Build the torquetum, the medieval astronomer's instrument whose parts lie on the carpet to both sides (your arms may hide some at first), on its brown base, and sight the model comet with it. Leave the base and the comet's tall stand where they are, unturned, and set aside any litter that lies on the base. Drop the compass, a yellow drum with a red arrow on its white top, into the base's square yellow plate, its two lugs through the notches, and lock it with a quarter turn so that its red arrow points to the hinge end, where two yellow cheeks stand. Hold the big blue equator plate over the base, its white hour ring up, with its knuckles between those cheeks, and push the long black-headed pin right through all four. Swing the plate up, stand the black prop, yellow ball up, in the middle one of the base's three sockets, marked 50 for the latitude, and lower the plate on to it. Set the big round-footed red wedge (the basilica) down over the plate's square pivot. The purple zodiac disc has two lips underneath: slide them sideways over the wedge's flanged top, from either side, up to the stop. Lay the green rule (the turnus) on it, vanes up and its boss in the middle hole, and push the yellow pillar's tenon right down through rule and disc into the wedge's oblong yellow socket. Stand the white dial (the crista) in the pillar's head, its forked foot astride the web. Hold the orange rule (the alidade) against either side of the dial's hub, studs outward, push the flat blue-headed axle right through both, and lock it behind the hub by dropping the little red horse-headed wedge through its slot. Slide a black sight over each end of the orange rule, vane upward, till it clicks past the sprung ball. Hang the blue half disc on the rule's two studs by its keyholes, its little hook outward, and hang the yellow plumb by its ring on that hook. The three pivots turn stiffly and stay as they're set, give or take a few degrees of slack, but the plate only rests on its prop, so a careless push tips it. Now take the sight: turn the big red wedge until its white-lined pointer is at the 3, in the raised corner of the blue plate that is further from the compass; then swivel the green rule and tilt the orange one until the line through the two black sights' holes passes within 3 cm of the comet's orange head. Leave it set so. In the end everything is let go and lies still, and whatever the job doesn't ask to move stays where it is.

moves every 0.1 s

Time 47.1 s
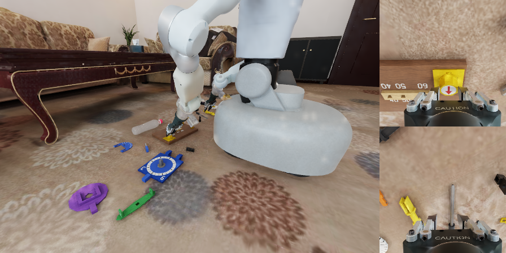C524 R536606566474587543415501448038e635498539 L468609463456580540431499427034e496486366

L500504500
L500502500
hold
hold
L501501500500508500490
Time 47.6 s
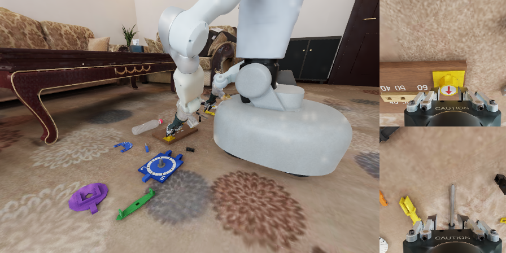C524 R536606566474587543415501448038e635498539 L468610463456580541429498429034e496486366

L501501500500516500490
L501501499499520499490
L501501499499521499490
L501501499500522500490
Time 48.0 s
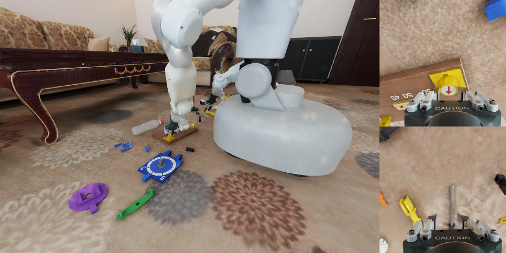C524 R536606566474587543415501448038e635498539 L468610463471580552412498453034e492480365

L501501499500524500490
L501501499500525499490
L501501499500525499490
L501501499499525500490
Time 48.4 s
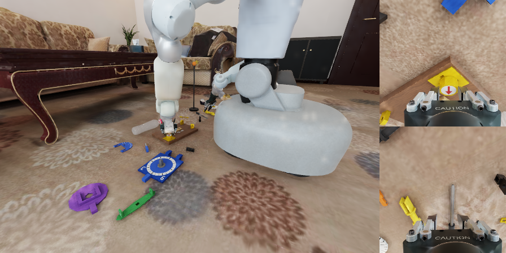C524 R536606566474587543415501448038e635498539 L468610463490580559401499485034e488476367

L500501499499525500490
L500501499500525500490
L499501499500525500490e493503520
L498501499500525500490
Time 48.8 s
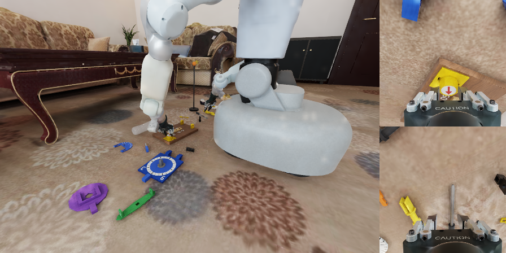C524 R536606566474587543415501448038e635498539 L469610462516580557404499529034e483475376

L498501500500524500490
L497501500499522500490
L497501500499521500490
L497501500500520500490
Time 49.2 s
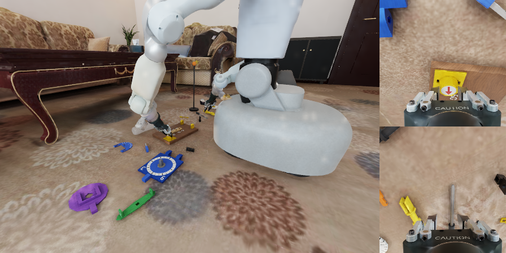C524 R536606566474587543415501448038e635498539 L469610462535581548420499559034e481477387

L497501500500518500490
L497501500500509500490
L497501500
L498501500
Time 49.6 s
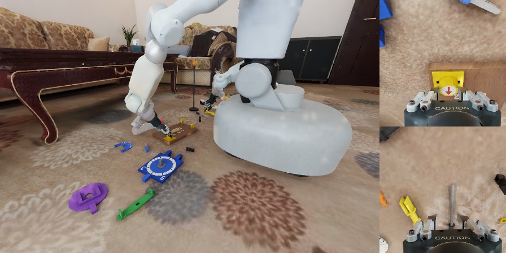C524 R536606566474587543415501448038e635498539 L469610462541581543428500569034e481479394

L498501500
L498501500
L498501500
hold
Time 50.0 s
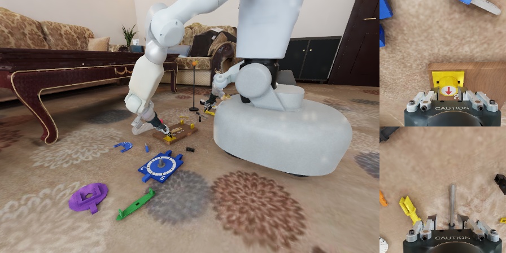C524 R536606566474587543415501448038e635498540 L469610462541580543428500569034e481479394

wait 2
R492495508 L498500500500499501517
R485491516500499500500 L498500500500499501517
R475491527 L494489495500500500515
R471497532500499501500 L492478487499501499505
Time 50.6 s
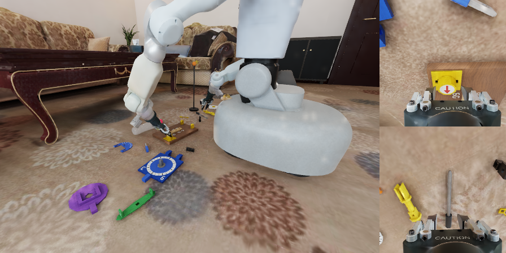C524 R529604572474587542416500446038e630498541 L467607461540581544427499568049e480477391

R473503530 L482473491503490500500
R480507527501500500500 L480472499506481500500
R490506515 L481481502508472499500
R498502505 L479486510510465499500
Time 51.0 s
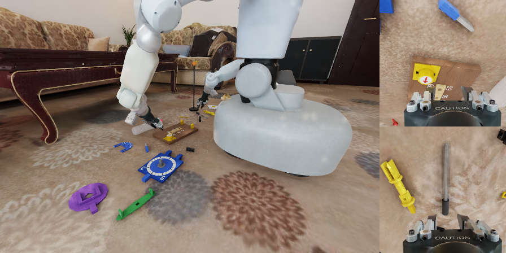C524 R522605581473586543416500446038e623499543 L455598461524577559411493545049e479470378

L483493500508463497486
L481493494507462495486
L479495484505461494490
L480497477504461493500
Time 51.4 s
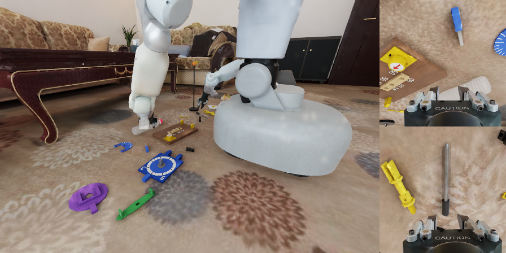C524 R522605581473586543416500446038e623499543 L441594457482569570402496478036e487470361

L484501468503460490500
L487503463502459488500e520502474
L493507455500460485500e520501476
L498509452501461483500
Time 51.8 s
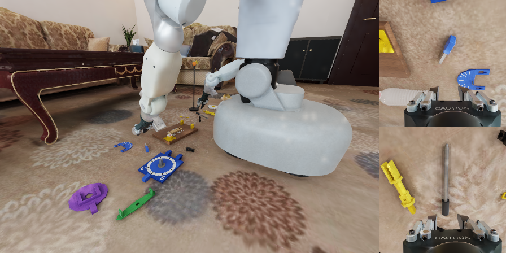C524 R522605581473586543416500446038e623499543 L432596439456574550435513425036e494470351

L504512449500462481500
L511514447500462478500
L518514450501464476500
L522514451502465474500
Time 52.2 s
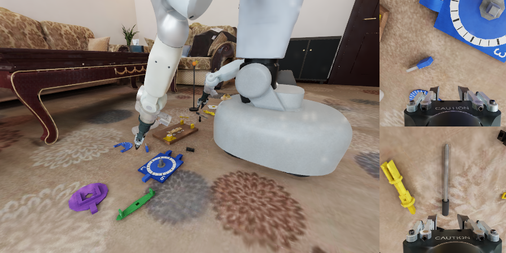C524 R522605581473586543416500446038e623499543 L437602417463589526494526404036e498468346

L527513455503467473500
L528511456504468472500
L530508461505470471500
L529505464506471470500e508503495
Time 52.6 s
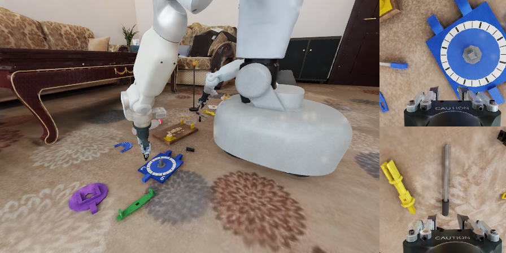C524 R522605581473586543416500446038e623499543 L449606401494597522550522416036e500467343

L526500470509473470500e507507498
L524497474510474471500
L519496480508479474500
L516496485508483478500
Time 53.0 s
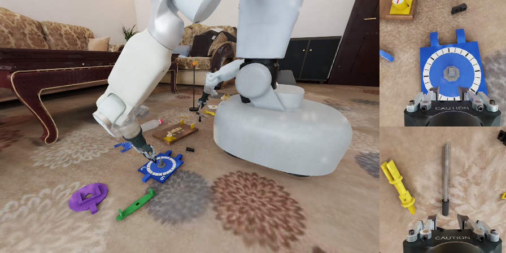C524 R522605581473586543416500446038e623499543 L460604393524589539581504442036e501470344

L506498492504491489500
L499501492500498498500
hold
L502500502
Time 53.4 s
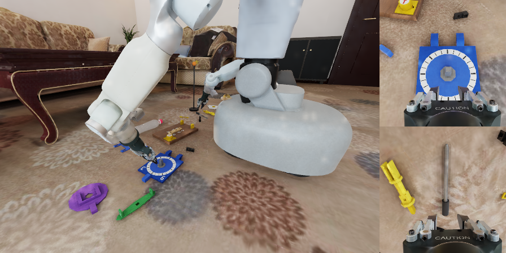C524 R522605581473586543416500446038e623499543 L460604391527587542584500446036e501473346

L502500502
L502500502
L501500502
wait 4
R498509505 L506506508
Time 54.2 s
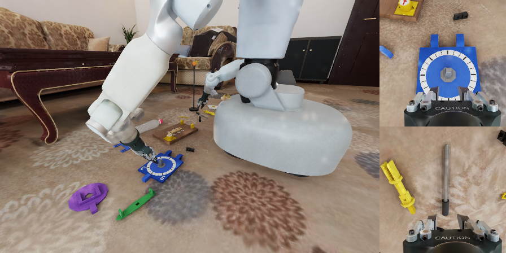C524 R522606581473586542416500446038e622499543 L460604392527587542584500446036e501473346

R495517509 L510511515
R498513509 L512510513
R498510509 L509509509
R497511508 L507510507
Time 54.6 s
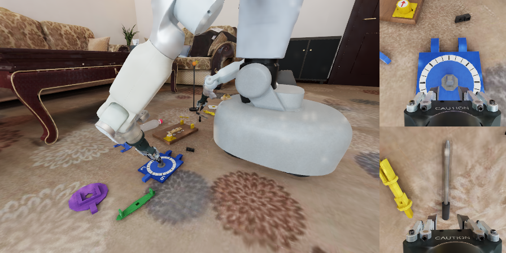C524 R520611583473587542416500446038e619501542 L463608397527587542584501446036e501475347

R497510507 L509510508
R499508507 L507509505
R498506506 L505507504
R498506505 L504507503
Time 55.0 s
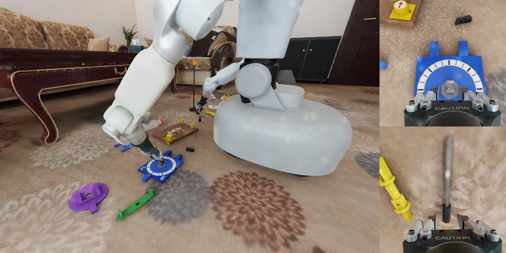C524 R519615585473587542416501446038e616501541 L465611401527586543584501445036e502477349

R498505505 L504507501
R498505505 L504507501
R498505505 L504508500
R498503504 L503506499
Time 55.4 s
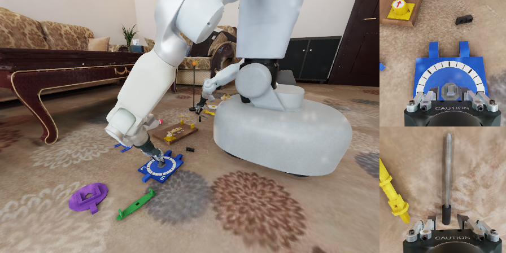C524 R519617586473587542416501446038e614502541 L466613402527586543584501445036e502479350

R499501503 L502503498
R499500502 L501502497
L501502497
R499499502 L501501497
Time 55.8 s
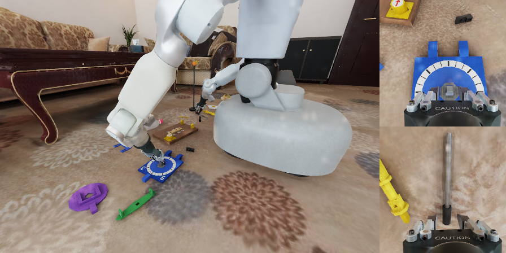C524 R519617586473587542416501446038e613502541 L466613402527586542584500446036e502479350

hold
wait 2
R501501501
R501502501
R501503500
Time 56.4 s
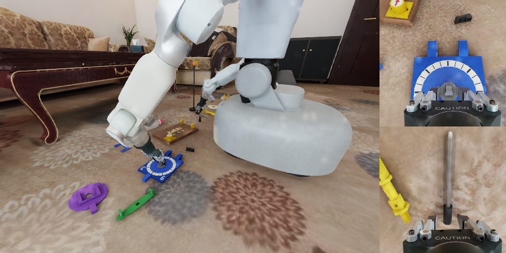C524 R519617587473586543416501446038e613502541 L467613402527586542584500446036e502479350

R500503499
R499503498
R499503499
R499503499
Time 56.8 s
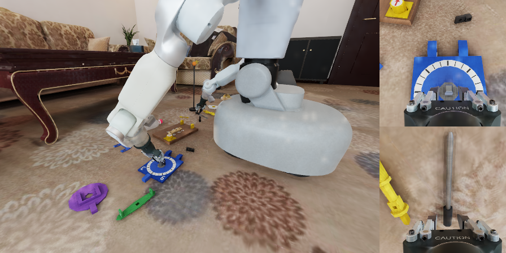C524 R519618587473586543416501446038e613502540 L467613401527586542584500446036e502479350

R500500500
R500500500
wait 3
R501499500
R500499500500500500462 L500500500499500500464
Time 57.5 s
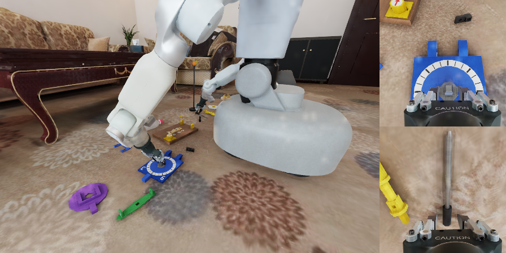C524 R518618587473586543416500446032e612502540 L467613401527587542584500446030e502479350

R500499500500500500462 L500500500499500500464
R501500500500500500474 L500499502500500500476
R501500500500500500485 L500500502500500500487
R501500500500500500485 L500500502500500500487
R500500500500500500485 L500500502500500500487
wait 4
R496487498 L500488504
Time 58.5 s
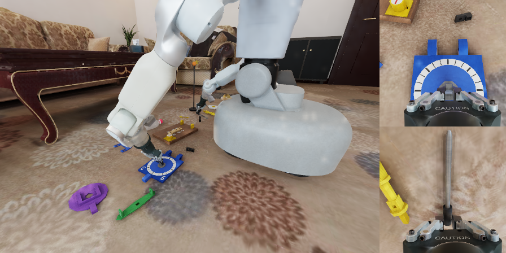C524 R518618587474587543416501446016e613502541 L467613401527587541584499446014e502478349

R493475496499499501490 L500477507
R474465487496497506490 L499467522
R462463480494496508490 L497464535500501501490
R451468473493495509490 L498465552501502502490
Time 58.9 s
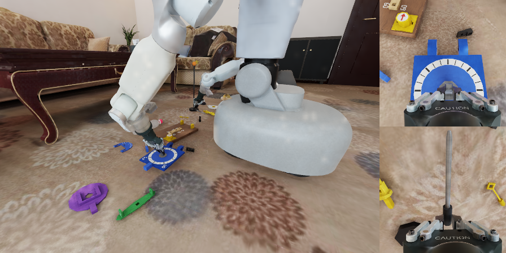C524 R508605581466587536418491443016e614500543 L468602410527588538584498446014e501472346

R447473473493495509490 L497469559501502502490
R445481469492495509490 L499476559500502502490
R444485467492495509490 L499481560
R446492468493495508490 L500484562500502502490
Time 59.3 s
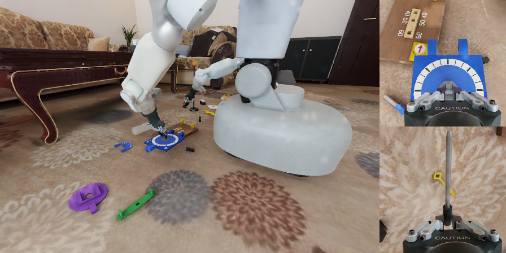C524 R486598568452585523425475439016e606501542 L468595432526590536583498444014e498474350

R446496467493495508490 L499488561e494521525
R448503465492494507490 L500492562500501502490e495524530
R449507467492494507490 L501495561
R455517469492495507490 L501499560500501501490
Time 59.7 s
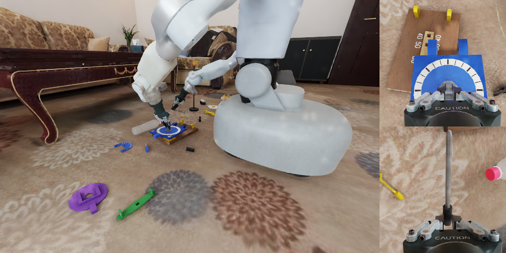C524 R466598555442581510433461437016e593502538 L470593453525591534582498443014e496482361

R461525469492495507490 L500505558499501502490
R480532479495497504490 L503513552
R495533489 L506518548499501501490
R502522497 L504522532
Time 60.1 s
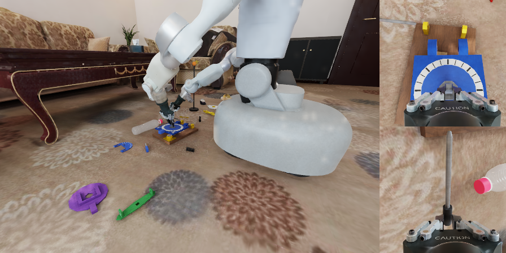C524 R455610545436577501440451437016e579502530 L474599477525592532581499441014e494490380

R501507498 L503521521
R498499501 L498513506
R498499500 L497503501
L497499501
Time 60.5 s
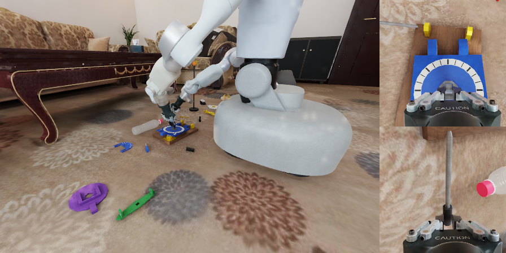C524 R456611545437577502439451437016e578502529 L475604480524592531581499441014e494493385

L497498501
L497498501
L497498501
L497498501
L498499501
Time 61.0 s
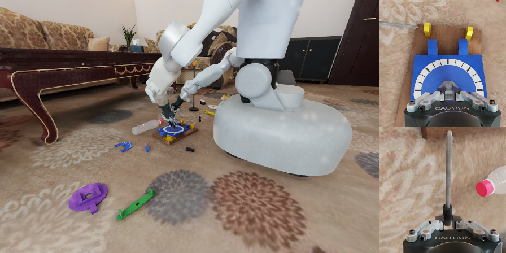C524 R455610545436577502439451437016e577502529 L474604480524592531581499441014e494493385

L498499501
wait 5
L503501502
L505501504500499500490
L507502505
L509502505
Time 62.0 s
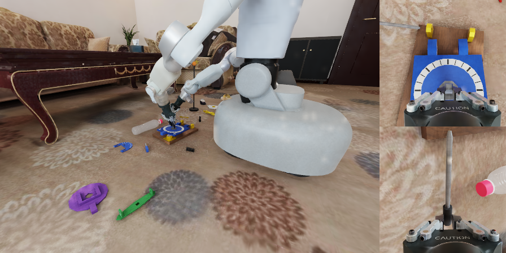C524 R455610545436577501439451437016e577502529 L475604482523592532582499443014e495493385

L508502505
L508502505
L509502505500500500490
L508502505500502500490
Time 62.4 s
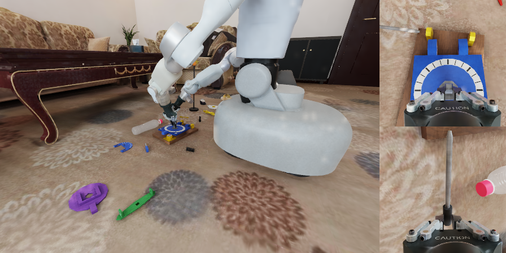C524 R455610545436577501439451437016e577502529 L476604484523592532582500443014e495494386

L507502506500505500490
L504501507500506500490
L500501507500506500490
L500502505500505500490
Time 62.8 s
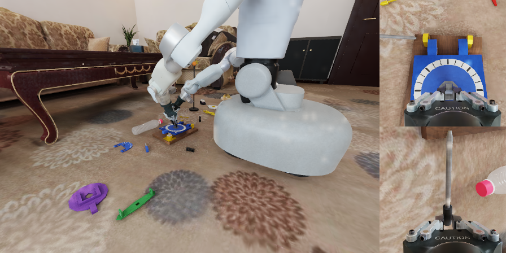C524 R455610545436577501439451437016e577502529 L477604486526591531578500437014e494494390

L501503505501504499490
L502503506501504499490
L502503505501504499490
L503503506501503499490
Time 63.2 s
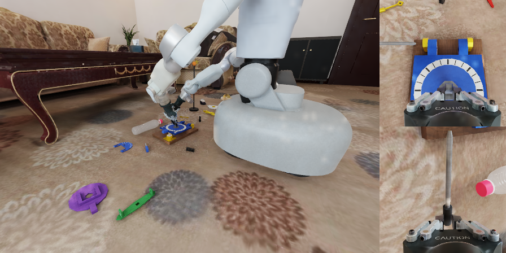C524 R455610545436577501439451437016e577502529 L478605489529590532574500432014e494494394

L504503504501501498490
L505502504
L505502505
L507502506501500499490
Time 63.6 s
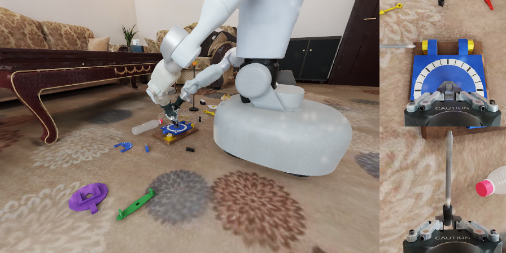C524 R455610545436577501439451437016e577502529 L479605491531590532573500432014e494494395

L507502506
L504502503
L503502502
L502501501
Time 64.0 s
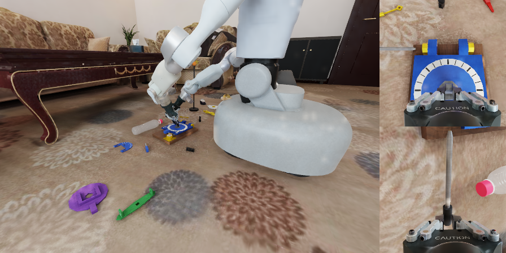C524 R455610545436577501439451437016e577502529 L480606492531589533573500432014e494495396

L502501501
L502501501
L502501501
L502501500
hold
hold
hold
hold
L500500501
L500499501
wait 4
R502499497500499501490
R503498495
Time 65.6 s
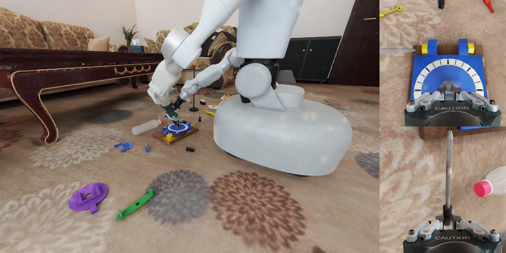C524 R455610544436577501440451437016e578502529 L480606492531589533573500432014e495495396

R505499495500499500490
R505500496
R506500496
R505501498
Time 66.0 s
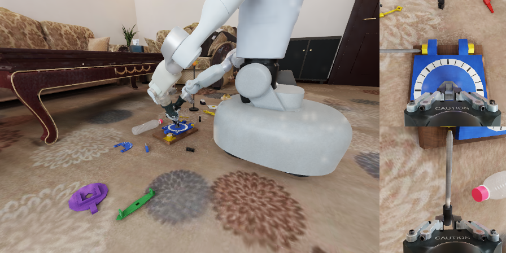C524 R457610542436577500441451436016e581503530 L480606492531589533573500432014e495495396

R503501501
R501500502e500497505
R501500502e500497505
R501500503
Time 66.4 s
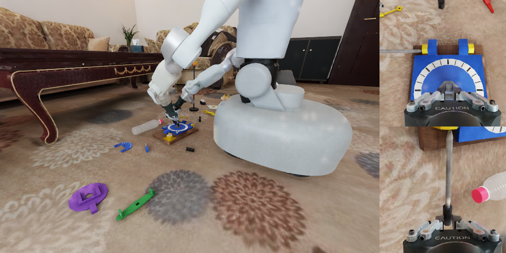C524 R457610542436576500441450436016e581503531 L480606492531589533573500432014e495495396

R502500503
R502500501
hold
hold
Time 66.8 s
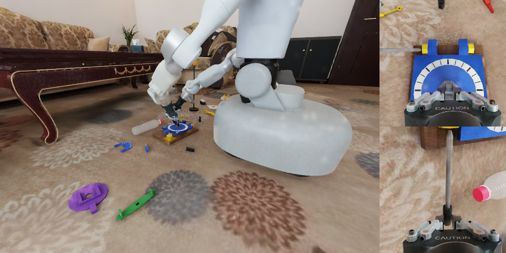C524 R457610542436577501441451436016e581503531 L480606492531589533573500432014e494495396

hold
hold
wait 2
R501499498
R503498496
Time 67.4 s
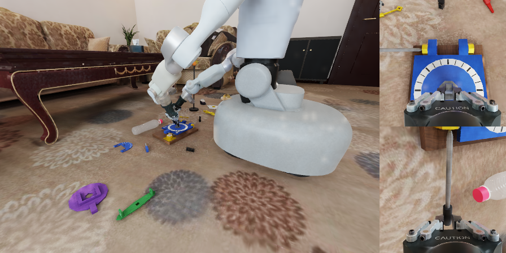C524 R458610542436577501441451436016e582503531 L480606492531589533573500432014e494495396

R504499494
R504499495
R504499495
R503499494
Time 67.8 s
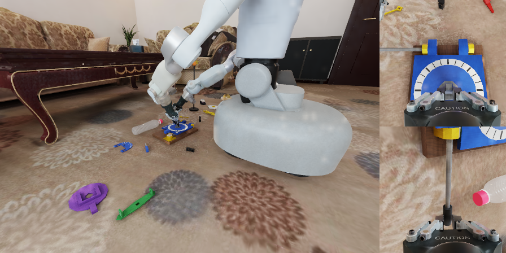C524 R460610540436577501440451436016e585504532 L480606492531589533573500432014e494495396

R503499493
R504498494e505499505
R504498494e504498506
R503499493
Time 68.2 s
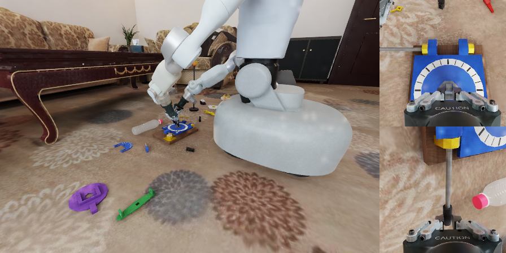C524 R462609539436577501440451437016e587504533 L480606492531589533573500432014e494495396

R503499492
R505500490
R504501490
R505502489
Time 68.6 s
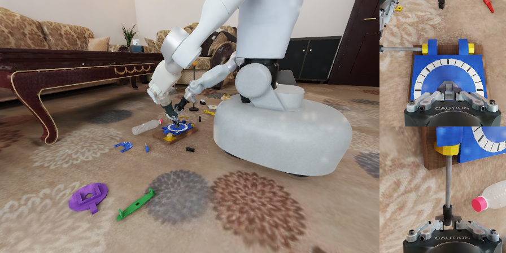C524 R463609537436577501440451436016e589504533 L480606492531589533573500432014e494495396

R504500492
R505500491
R503500493
R503499493
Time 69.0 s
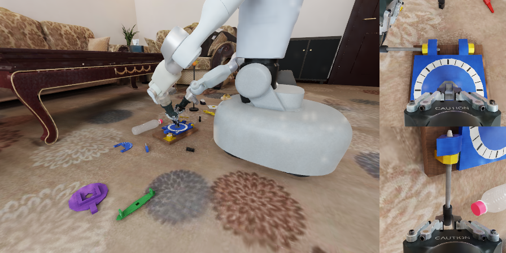C524 R465610535436577501440451436016e591504533 L480606492531589533573500432014e494495396

R504499493
R504499492
R502499494e502498504
R503499494e502498504
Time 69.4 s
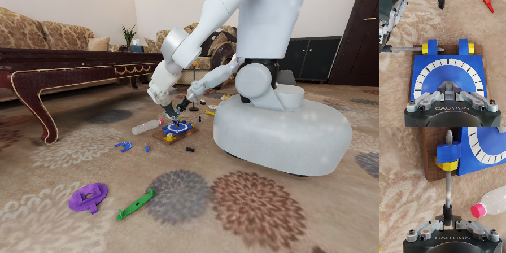C524 R467609534436577501440451437016e593504534 L480606492531589533573500432014e494495396

R504500492
R500500500500500500490
R500500500
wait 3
R499500497497499502490
